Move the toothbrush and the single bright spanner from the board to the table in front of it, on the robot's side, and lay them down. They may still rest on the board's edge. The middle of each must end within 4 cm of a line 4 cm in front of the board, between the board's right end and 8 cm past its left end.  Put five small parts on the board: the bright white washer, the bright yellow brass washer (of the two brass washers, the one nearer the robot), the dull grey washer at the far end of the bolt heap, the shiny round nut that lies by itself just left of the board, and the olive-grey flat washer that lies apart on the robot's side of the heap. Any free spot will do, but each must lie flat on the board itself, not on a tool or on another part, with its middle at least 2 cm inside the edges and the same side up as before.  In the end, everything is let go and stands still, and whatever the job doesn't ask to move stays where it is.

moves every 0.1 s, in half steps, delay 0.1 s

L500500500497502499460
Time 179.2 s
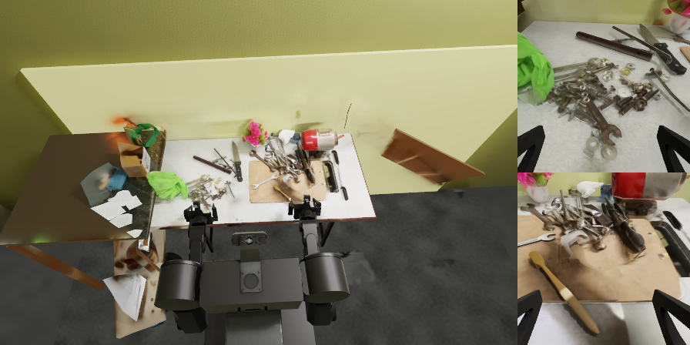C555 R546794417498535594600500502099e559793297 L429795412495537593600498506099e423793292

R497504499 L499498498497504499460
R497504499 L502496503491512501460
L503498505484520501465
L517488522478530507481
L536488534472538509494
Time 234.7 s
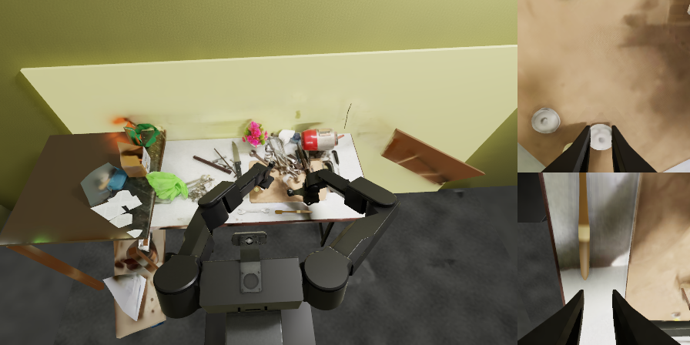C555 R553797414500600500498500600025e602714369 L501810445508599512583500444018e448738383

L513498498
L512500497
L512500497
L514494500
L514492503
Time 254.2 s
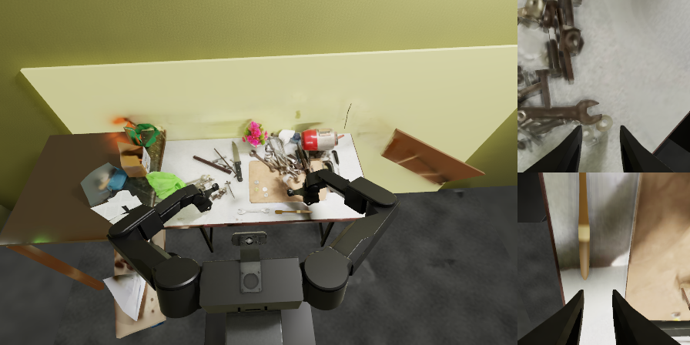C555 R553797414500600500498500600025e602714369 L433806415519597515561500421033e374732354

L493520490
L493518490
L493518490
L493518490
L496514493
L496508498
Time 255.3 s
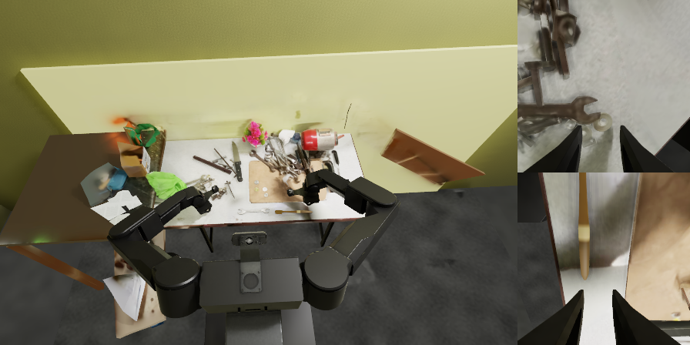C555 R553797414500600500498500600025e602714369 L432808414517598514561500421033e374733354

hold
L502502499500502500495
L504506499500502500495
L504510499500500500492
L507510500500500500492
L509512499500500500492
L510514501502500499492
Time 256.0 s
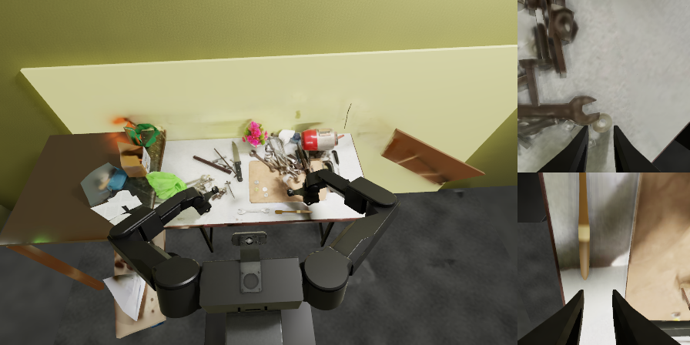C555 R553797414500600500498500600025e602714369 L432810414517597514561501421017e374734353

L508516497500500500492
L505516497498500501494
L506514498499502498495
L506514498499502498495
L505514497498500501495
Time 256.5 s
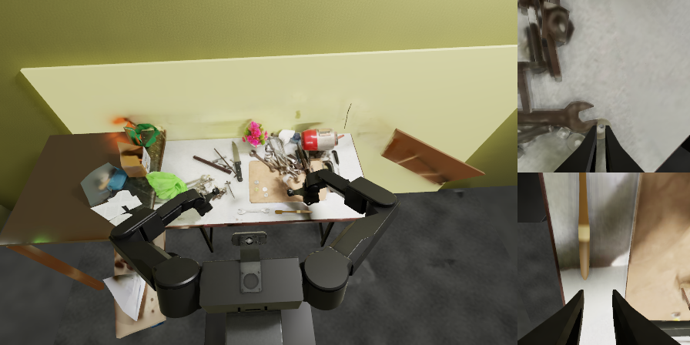C555 R553797414500600500498500600025e602714369 L432812414518597515561501421003e375735354

L502514496
L508514490
L512514482
L518514476
L522514471
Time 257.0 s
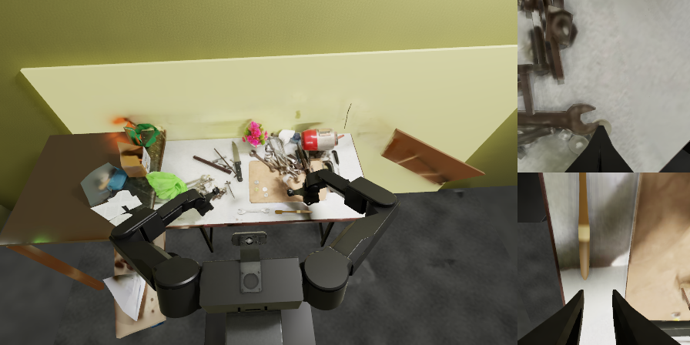C555 R553797414500600500498500600025e602714369 L432812414517597516563503422000e375735354

L524514467496504498500
L525514465494504499500
L522516464494504499500
L519516466496504501500
L515516471
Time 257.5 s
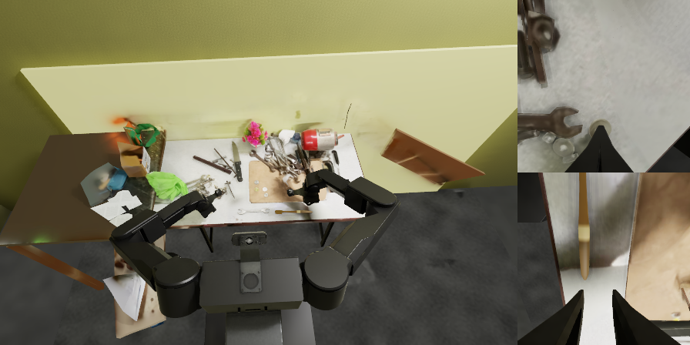C555 R553797414500600500498500600025e602714369 L436812411517597517562503422000e375736353

L512514475494504499500
L506502487494502499500
L503488498
L500476500497488499506
L494466506503474498506
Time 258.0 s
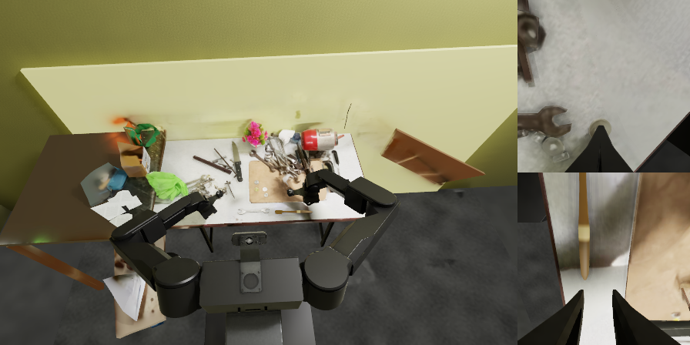C555 R553797414500600500498500600025e602714369 L435812410515598514565501424000e375737353

L504476499504482495536
L504494492501494494535
L503502493499498496522
L502496499501498497505
L499492503
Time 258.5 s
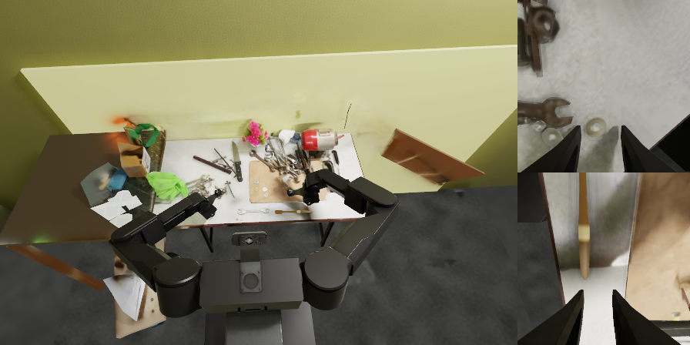C555 R553797414500600500498500600025e602714369 L436811409516597517571501429035e374737351

L501490502
L501490502
L501490502
L501492502
L500496500
hold
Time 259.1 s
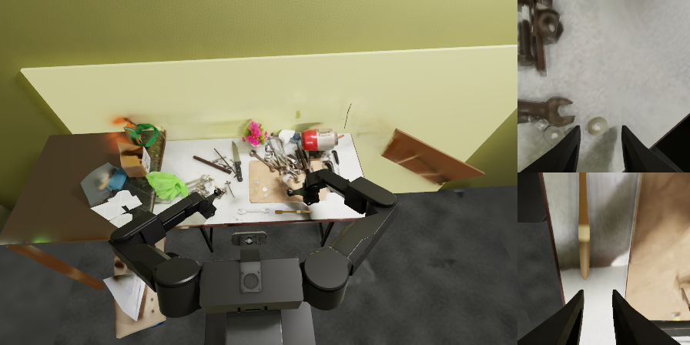C555 R553797414500600500498500600025e602714369 L436810410516597517571501430036e374738351

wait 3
L498502501500488500500
L496506505500474500500
L500512500499472498500
L507514496497476499500
L508508495497488499500
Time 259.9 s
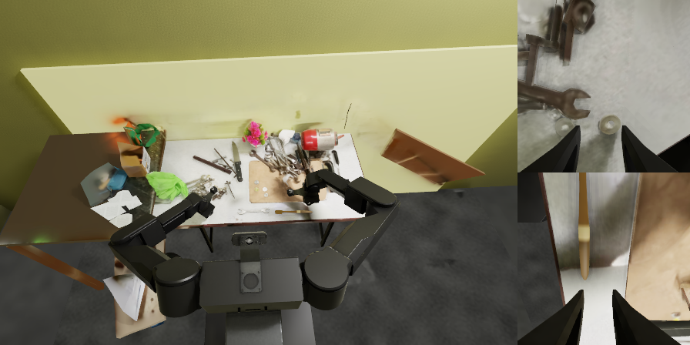C555 R553797414500600500498500600025e602714369 L432811411511597521584502446036e374739350

L518502498
L519500500
L516502499
L516502499
L512502500
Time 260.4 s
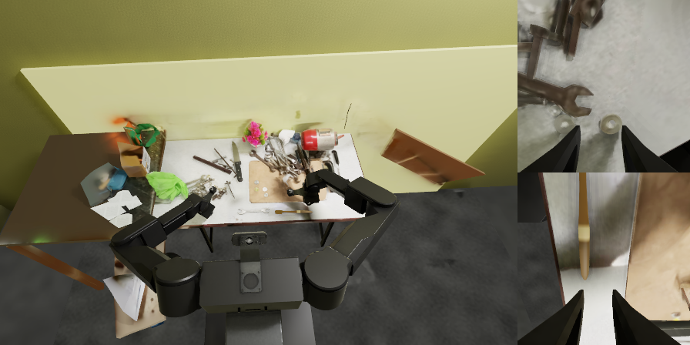C555 R553797414500600500498500600025e602714369 L434811411512597521585501447036e374740350

L503502498
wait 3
L502506499
L501512497
L501518497
L499518498
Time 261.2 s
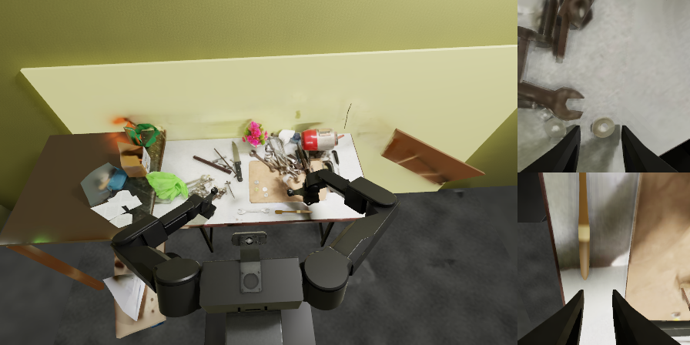C555 R553797414500600500498500600025e602714369 L435812410513597520584500446036e375741350

L497512499
L494510502
L492508503
L491508504
L491508504
L492506503
L494504502
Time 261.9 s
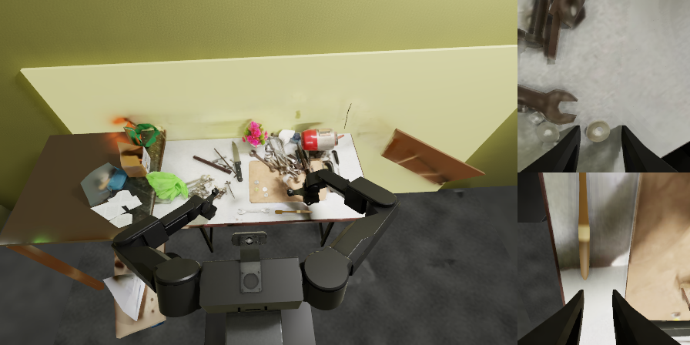C555 R553797414500600500498500600025e602714369 L435813410513597520584500446036e375742350

L496504501
L497504499
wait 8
L499502498500500500495
L499502498500500500495
L497502499500500500492
L497502499500500500492
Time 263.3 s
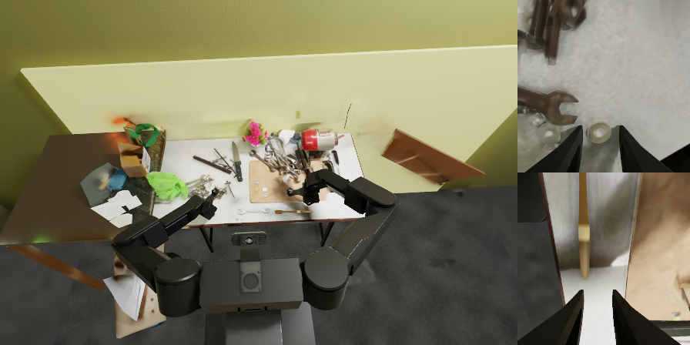C555 R553797414500600500498500600025e602714369 L436813410513597521584500445030e375742350

L494502499498498501492
L493502500499498503492
L493502500501498502492
L493502500500498500492
L493504500498498501495
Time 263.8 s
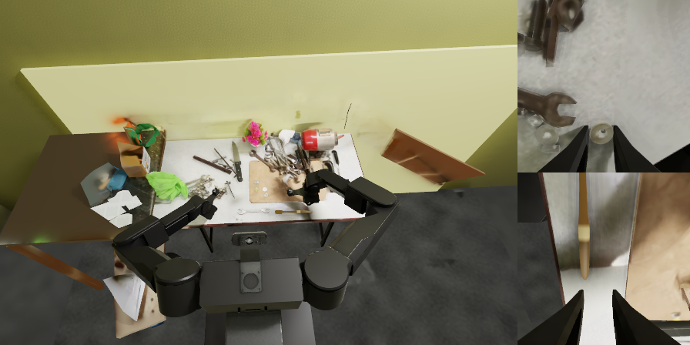C555 R553797414500600500498500600025e602714369 L436813410513597521584500445021e375742350

L494502499498498501495
L493494500498498501506
L493484504
L498464511
L501446516
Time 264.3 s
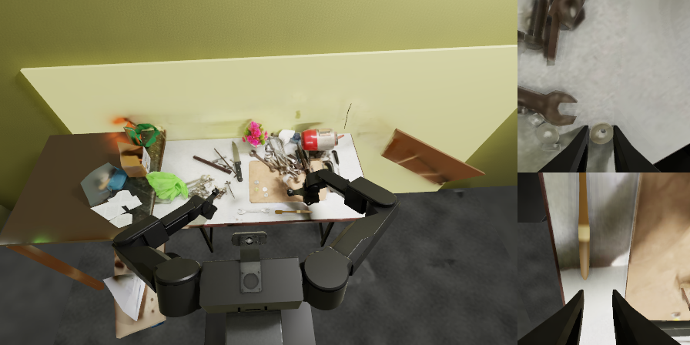C555 R553797414500600500498500600025e602714369 L435813409512598519584500446021e376741351

L523436531
L538432540507504496500
L583444551507506496500
L622460559506506494500
L660472569504508495500
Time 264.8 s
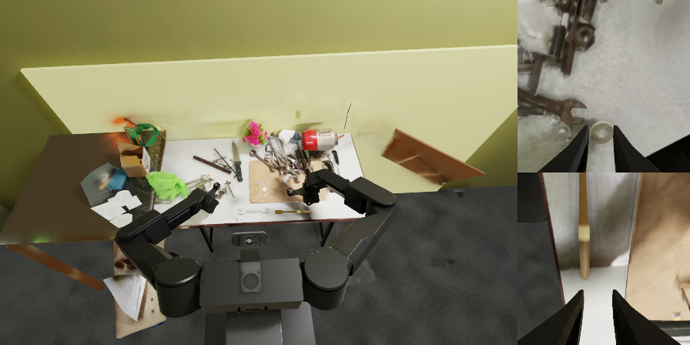C555 R553797414500600500498500600025e602714369 L445806416511598518585500447021e383740358

L661478574502508499500
L660478579502506499500
L654476581
L630478570503502501500
L609480560
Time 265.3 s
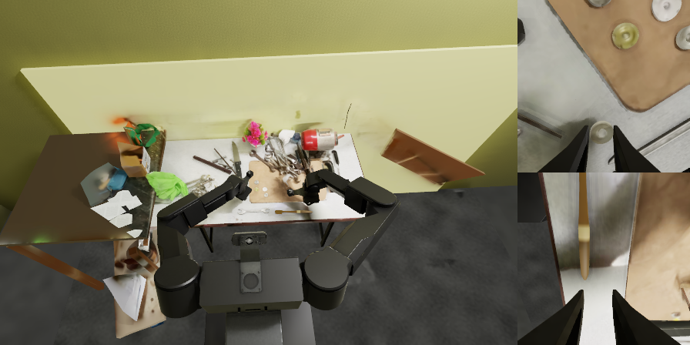C555 R553797414500600500498500600025e602714369 L482806431512598516583499444021e412744375

L567484544
L541486533
L522492515
L510496508
L507500500
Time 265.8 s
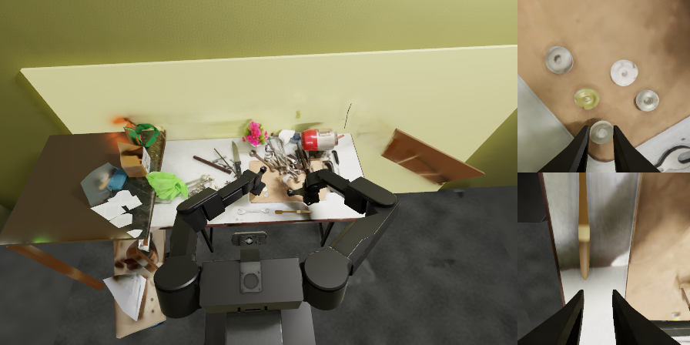C555 R553797414500600500498500600025e602714369 L491807436511598517583501445021e427743380

L510506493
L511508491
L511506491
L511498495
L511498495
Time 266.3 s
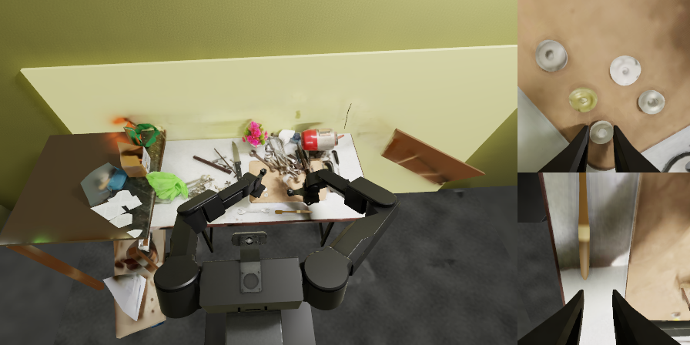C555 R553797414500600500498500600025e602714369 L491811435511598517583501445021e427744380

L511500495
L513500494e502494503
L512494497
L509492496
L509492496
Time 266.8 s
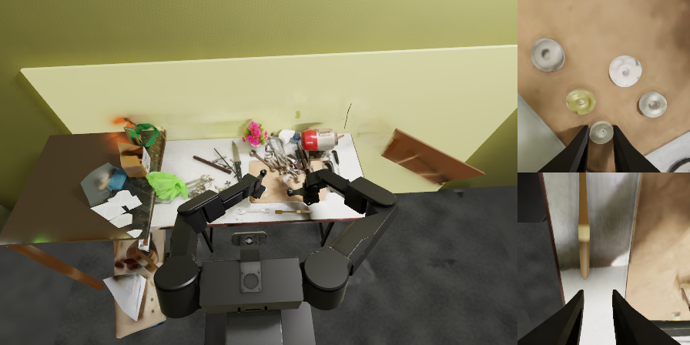C555 R553797414500600500498500600025e602714369 L492812434511598518584501445021e427744380

L508492497
L508492497
L508492497
L506492498
L504494499
L504494499
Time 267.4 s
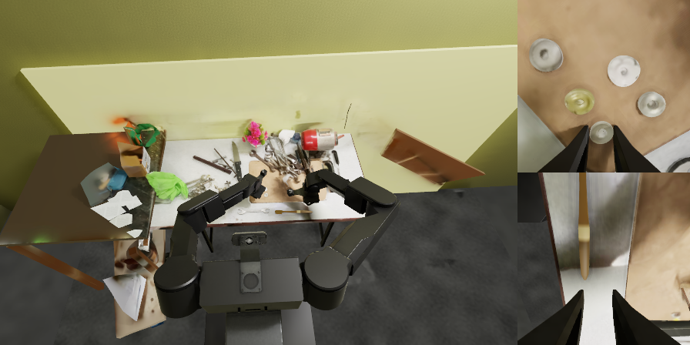C555 R553797414500600500498500600025e602714369 L492812434511598518583501444021e427744380

L503494501
L503494501
L501496502
hold
hold
